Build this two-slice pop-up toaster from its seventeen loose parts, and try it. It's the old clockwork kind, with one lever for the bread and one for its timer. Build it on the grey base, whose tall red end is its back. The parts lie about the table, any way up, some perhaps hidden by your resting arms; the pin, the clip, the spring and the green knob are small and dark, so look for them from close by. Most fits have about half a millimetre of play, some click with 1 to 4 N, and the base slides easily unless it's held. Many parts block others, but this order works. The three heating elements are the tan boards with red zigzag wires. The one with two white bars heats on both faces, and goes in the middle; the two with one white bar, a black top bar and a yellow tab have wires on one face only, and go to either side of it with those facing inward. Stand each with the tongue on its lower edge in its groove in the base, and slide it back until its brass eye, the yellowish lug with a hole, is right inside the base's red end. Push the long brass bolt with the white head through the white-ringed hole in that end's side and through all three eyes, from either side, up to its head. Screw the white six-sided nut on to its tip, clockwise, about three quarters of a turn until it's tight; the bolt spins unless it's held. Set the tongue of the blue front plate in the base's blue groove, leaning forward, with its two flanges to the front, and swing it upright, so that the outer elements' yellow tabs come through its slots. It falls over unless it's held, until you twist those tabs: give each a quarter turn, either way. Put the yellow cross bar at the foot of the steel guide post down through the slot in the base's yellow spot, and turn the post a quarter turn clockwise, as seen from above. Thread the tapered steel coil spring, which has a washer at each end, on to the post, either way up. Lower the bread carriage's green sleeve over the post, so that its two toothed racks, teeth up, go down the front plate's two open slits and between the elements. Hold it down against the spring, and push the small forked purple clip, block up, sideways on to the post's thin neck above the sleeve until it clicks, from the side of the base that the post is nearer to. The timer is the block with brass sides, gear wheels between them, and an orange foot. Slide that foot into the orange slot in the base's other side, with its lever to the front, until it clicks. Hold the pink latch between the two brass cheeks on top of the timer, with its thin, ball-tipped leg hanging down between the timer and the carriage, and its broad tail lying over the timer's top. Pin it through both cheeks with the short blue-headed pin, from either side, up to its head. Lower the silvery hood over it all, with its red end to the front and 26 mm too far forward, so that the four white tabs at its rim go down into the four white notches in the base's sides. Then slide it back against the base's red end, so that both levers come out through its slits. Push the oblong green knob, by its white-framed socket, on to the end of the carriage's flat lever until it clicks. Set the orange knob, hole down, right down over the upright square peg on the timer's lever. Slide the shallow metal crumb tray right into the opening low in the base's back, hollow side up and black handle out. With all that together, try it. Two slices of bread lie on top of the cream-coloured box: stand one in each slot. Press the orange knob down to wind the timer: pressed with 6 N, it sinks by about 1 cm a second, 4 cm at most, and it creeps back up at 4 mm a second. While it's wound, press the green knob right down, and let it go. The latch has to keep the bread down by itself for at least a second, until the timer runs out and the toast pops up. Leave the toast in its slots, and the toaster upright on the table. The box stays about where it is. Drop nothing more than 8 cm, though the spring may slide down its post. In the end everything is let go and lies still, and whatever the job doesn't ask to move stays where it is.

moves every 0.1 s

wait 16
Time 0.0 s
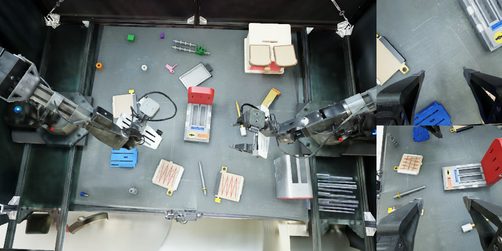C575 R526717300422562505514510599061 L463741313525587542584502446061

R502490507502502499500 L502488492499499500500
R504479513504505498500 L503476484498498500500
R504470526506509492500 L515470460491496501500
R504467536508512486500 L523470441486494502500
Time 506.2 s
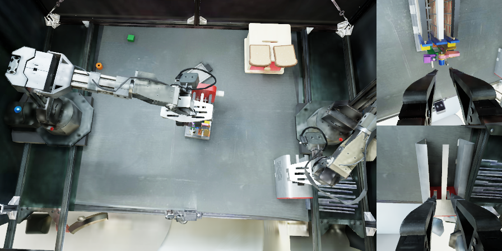C575 R582729268497600499600503502021 L500722309526597499596474487017

R502503503501503497500
R502504503502502497500
R501503503502502498500
R501504503502502498500
R501503503501502498500
R501503503501503497500
R502504503501503497500
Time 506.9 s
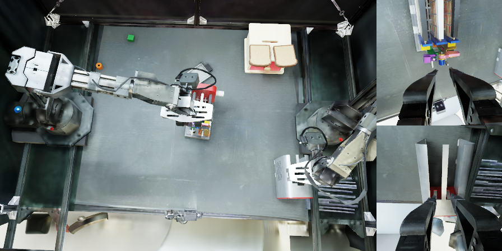C575 R582729268497600499600503502021 L500722309526597499596474487017

R502503503501502497500
R502504503502502497500
R501504503502502498500
R501503503501503498500
R501503503501503498500
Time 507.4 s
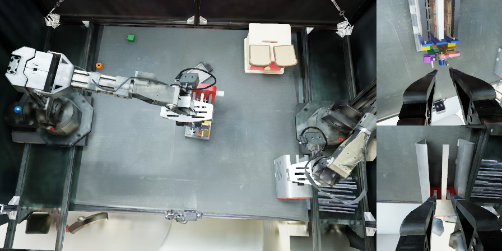C575 R582729268497600499600503502021 L500722309526597499596474487017

R502504504502503497500
R502504503502502497500
R502504503502502497500
R501503503501503497500
R502504503501503497500
R501505503501503497500
R501507504502503497500
R501510504502503497500
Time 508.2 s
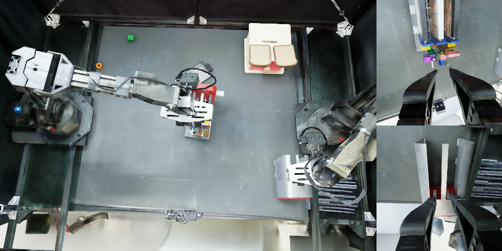C575 R582729268498600499600502502021 L500722309526597499596474487017

R501513505502503497500
R501511504502503498500
R501510504502503498500
R502509505502503497500
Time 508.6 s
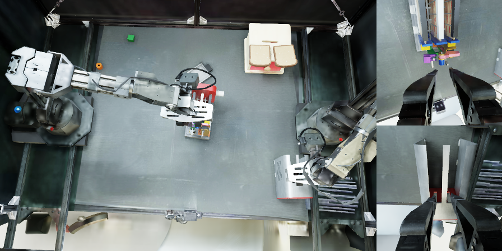C575 R582731268497600499600503502021 L500722309526597499596474487017

R502508504502503497500
R502507504502503497500
R502505504502503497500
R502505504502503497500
R502505504502503497500
R502505504502503497500
R502504504501503497500
R502504504501503497500
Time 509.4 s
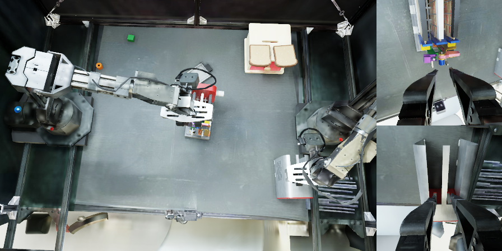C575 R582732268498600499600502502021 L500722309526597499596474487017

R502504505502503497500
R501504504502503497500
R501504504502503498500
R501504504502503498500
R501504504501503498500
R502504504501503497500
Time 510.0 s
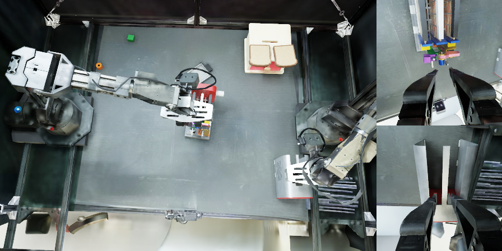C575 R582732268497600499600503502021 L500722309526597499596474487017

R502504504501503497500
R502503504501502497500
R501504504502503497500
R501504504502503497500
R501503504502503498500
R501503504502503498500
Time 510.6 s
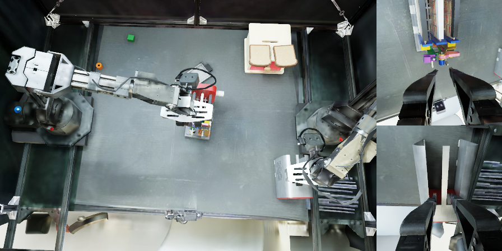C575 R582732268498600499600502502021 L500722309526597499596474487017

R501503504501503498500
R501503503501503497500
R502504504501503497500
R502504504502503497500
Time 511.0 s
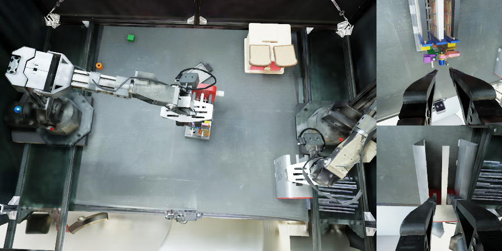C575 R582732268498600499600502502021 L500722309526597499596474487017

R501504504502503497500
R501504504502502497500
R501504504502502498500
R501503503501503498500
R501503503501503498500
R501503504501503497500
R502503504501502497500
R501503504501503498500
R501503503502503498500
R501504504502503497500
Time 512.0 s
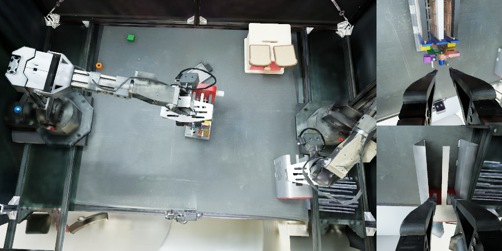C575 R582732268498600499600502502021 L500722309526597499596474487017

R501504504501503497500
R501504503501503497500
R501504504502503497500
R501504504502503498500
R501504504502503498500
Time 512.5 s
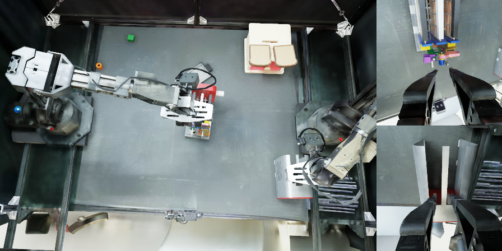C575 R582732268498600499600502502021 L500722309526597499596474487017

R501503504501502498500
R502504504502503497500
R502504504502503497500
R502504503501503497500
R502504503501502497500
R502504504501502497500
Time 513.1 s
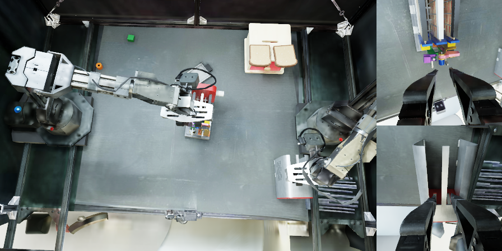C575 R582732268498600499600502502021 L500722309526597499596474487017

R501504504502503497500
R501504504502503497500
R501504504502503497500
R501503504501503498500
R501503504501503498500
R501504504502503498500
R501504504502503497500
R502504504502503497500
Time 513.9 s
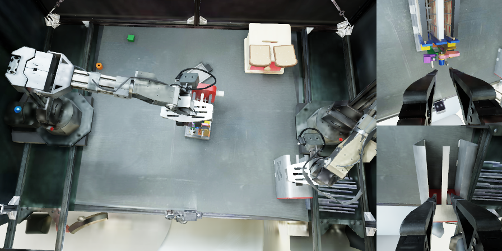C575 R582732268498600499600502502021 L500722309526597499596474487017

R502504504502503497500
R501504503501503498500
R501504503501503498500
R502504504502503497500
R502504504502503497500
R502504504502503497500
R502504504501503497500
R501504504502503497500
R502504504502503497500
R501504504502503497500
R501504504502502498500
R501505503501503498500
R501507504502503497500
R501506504502503497500
R502506504502503497500
R502505504502503497500
R502505504502503497500
R502505504502502497500
R502505504501503497500
R502505504501503497500
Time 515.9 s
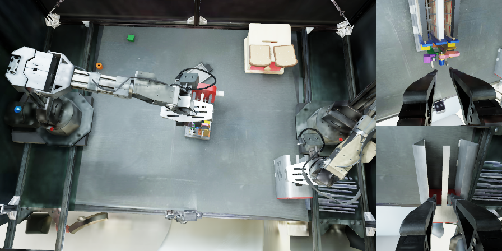C575 R582733268498600499600502502021 L500722309526597499596474487017

R502505504502503497500
R501504505502503498500
R501504505502503497500
R502504504502503497500
R502504504502503497500
R501504504501503498500
R501504504501503498500
R502504504502503497500
R501504504502503497500
R501504504502503497500
R501503503501503498500
R501503504501503498500
R501504504502503497500
R501503504502502497500
R501504504502503497500
R501503504501503498479
R501503503501503498479
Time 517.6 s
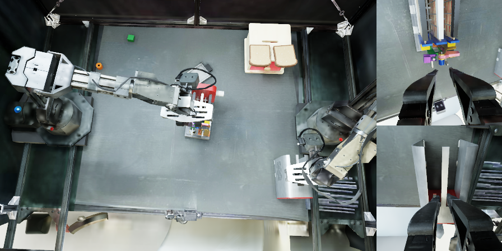C575 R582733268498600499600502502008 L500722309526597499596474487017

R501503503501503498491
R501503504501503498494
R501503504501503498494
R501503504501503498494
R501503503501503498494
R501503503501502498494
R501503503502502497494
R501503503501503498494
R501503503501502498494
R500503503501502498494
R501503503501502498494
R501503503501503498494
R501503503501503498494
R501503503501502498494
R501503503501502498494
R501503503501502498494
R501503503501503498494
R501500503501502498494
R502498502501501498494
R503496501
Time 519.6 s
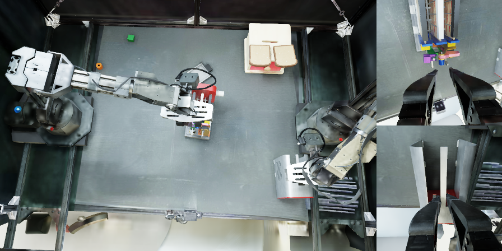C575 R582733269499600500600501502007 L500722309526597499596474487017

R503494500
R502485499
R501478498
R500473498
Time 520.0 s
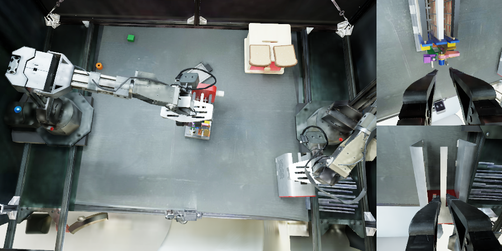C575 R583730269499600500600501502007 L500722309526597499596474487017

R501473497
R501481497
R501490498
R500495497
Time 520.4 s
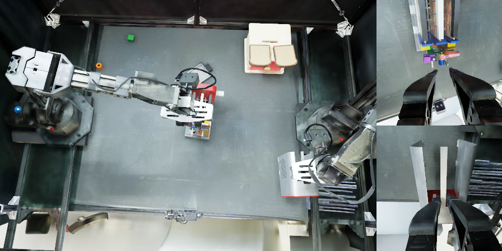C575 R583724269499600500600501502007 L500722309526597499596474487017

R500496497
R500497497
R500497497
R500497497
R500497497
R500497497
R500498498
R500498498
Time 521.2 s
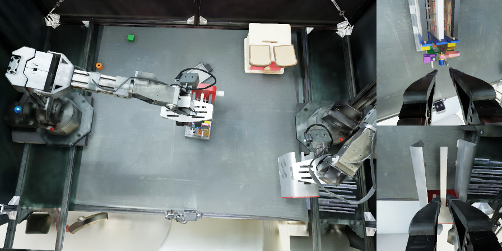C575 R583723269499600500600501501007 L500722309526597499596474487017

hold
hold
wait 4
R498486500 L495487499502502501500
R495470500 L490474498504504502500
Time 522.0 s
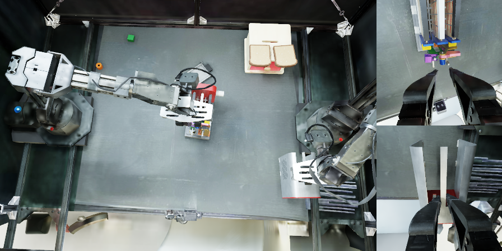C575 R583721268500600500600500501007 L500721309525597500596475487017

R484451505 L476477493515513507500
R473439510500502500494 L464484487524522510500
R455442520499504501494 L464500483531528513500
R444450527499505501494 L469511485535530513500
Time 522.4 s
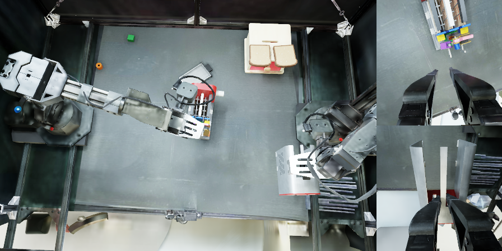C575 R572701271500600499600500500007 L489717304516596524590495458017

R435460532499506502494 L486523486538530512483
R432465533500506502494 L502532485539530512483
R430469534500505503494 L518538477537529510494
R429472535500504503494 L531538472535528507500
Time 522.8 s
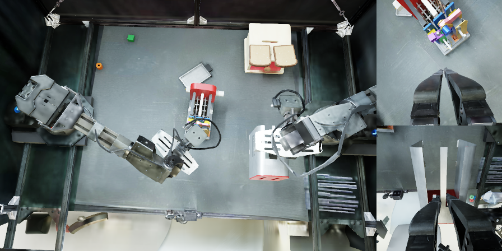C575 R548689282498600499600502494007 L490729296520579558568531434000

R430476539500504503494 L531539472530524504500
R431480542500504503494 L527538476525520502500
R433487546500503503494 L519535485519515501500
R437493548500503503494 L514532493514511501500
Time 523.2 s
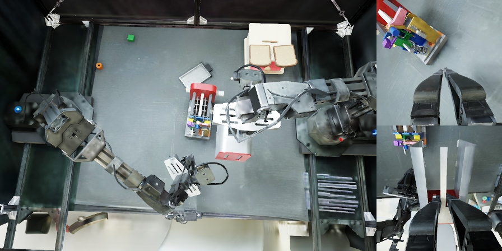C575 R524684297496600499599504490007 L498744288533562571550553432000

R445502548500503502494 L509526500509506501500
R453508546 L506520504505503500500
R464515539501502500494 L504509505
R471518533 L503502504
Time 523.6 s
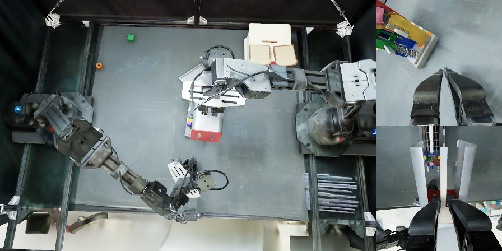C575 R509689310497600499599503487007 L500751287535558573547557432000

R481519520501501500494 L501499505
R489519511 L500499504
R495509505 L500499504
R499503504 L500499504
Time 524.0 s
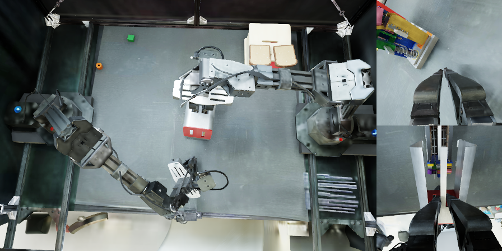C575 R503697315498600499599502486007 L500751287536558573547557432000

R502498504 L500499504
R503497504 L499499504
R503497504 L499500503
R503496504 L500499502
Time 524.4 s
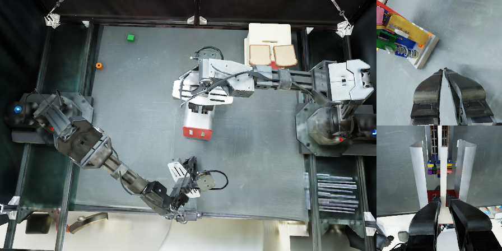C575 R503697315498600499599502486007 L500751288536558573547557432000

R503496504 L500499502
R503496504 L500499502
R503496504 L500499502
R503495504 L500498502
R503495504
R502495503
R502494504
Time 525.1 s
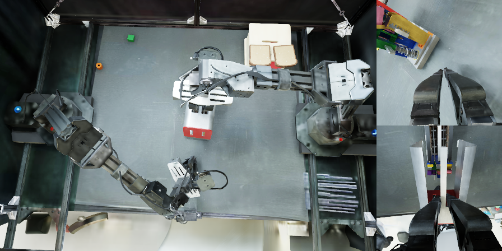C575 R503697315499600499599501486007 L500751288536557574547557433000

R502495504
R502495504
R502495504
R502495504 L501498499
R502494503
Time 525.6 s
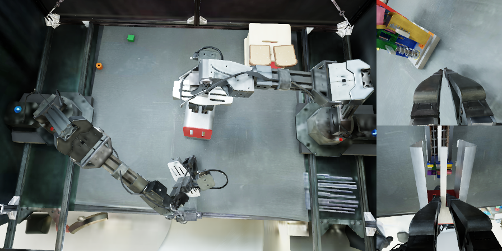C575 R503697315499600500599501486007 L500751288535557574547557433000

R502494503
R502494502
R502494501
R502495501
R501496502
R500500503499500500494
R500500503
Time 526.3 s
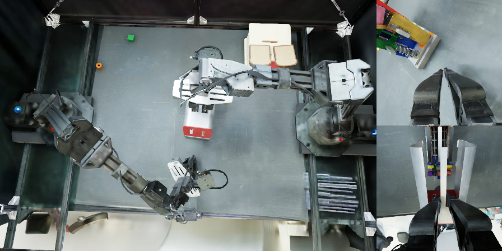C575 R503698315498600500599501487007 L500751288535557574547557433000

R501502502
R501503501
R501503500
hold
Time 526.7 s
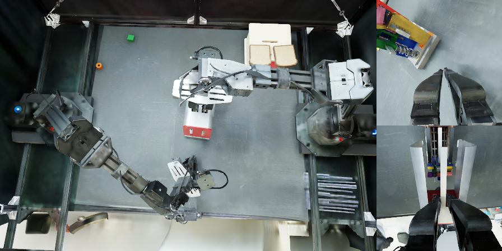C575 R503699316499600499599501486007 L500751288536557574547557433000

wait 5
R501498501
R501498500
hold
hold
R500498500
hold
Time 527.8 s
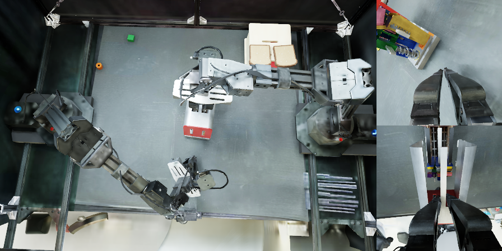C575 R503699316499600499599501486007 L500751288536557574547557433000

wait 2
R500501501
R500503500
R500503501
R500504500
R500503500
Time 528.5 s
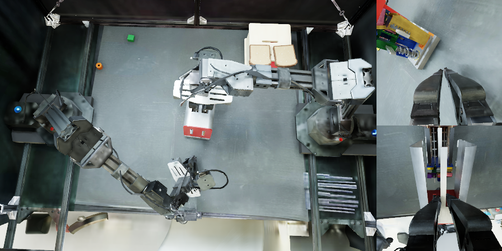C575 R503700316498600499599501486007 L500751288536557574547557433000

hold
hold
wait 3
R500503500
R500507500
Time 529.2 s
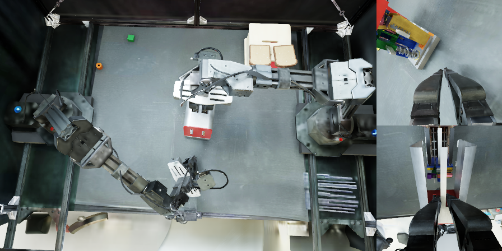C575 R504701316498600499599501486007 L500751288536557574547557433000

R500510500
R500511500
R500511500
R501511500
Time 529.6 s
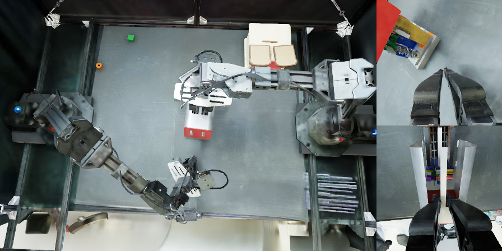C575 R504704316498600499599501486007 L500751288536557574547557433000

R500511500
R500511500
R500511500
R500510500
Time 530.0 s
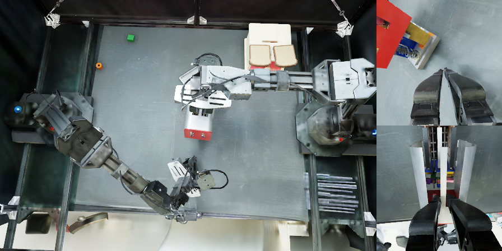C575 R504709316498600499599501486007 L500751288536557574547557433000

R500507500
R500507500
R499508500
R499508500
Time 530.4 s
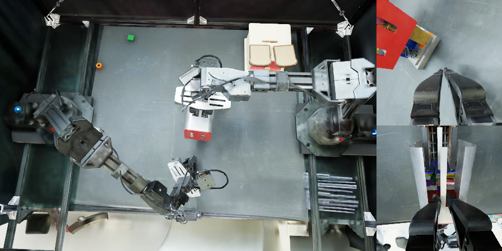C575 R504711316498600499599502486007 L500751288536557574547557433000

R500505500
R500503500
hold
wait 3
R499508500
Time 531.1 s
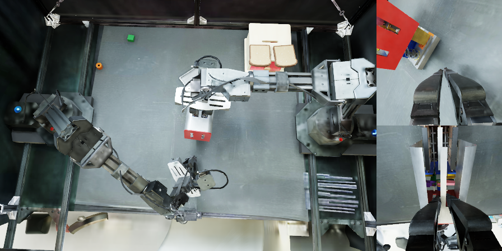C575 R504712316498600499599502486007 L500751288536557574547557433000

R500514500
R500519501
R499520501
R499514501
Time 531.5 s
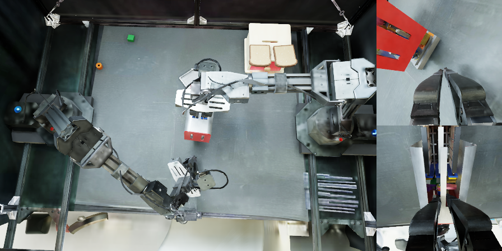C575 R504716316497600499599502486007 L500751288536557574547557433000

R500514501
R500515501
R499516501
R499513501
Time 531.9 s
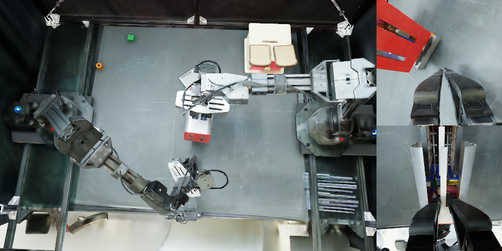C575 R504719316497600499599503486007 L500751288536557574547557433000

R499513501
R500515501
R499516501
R499516501
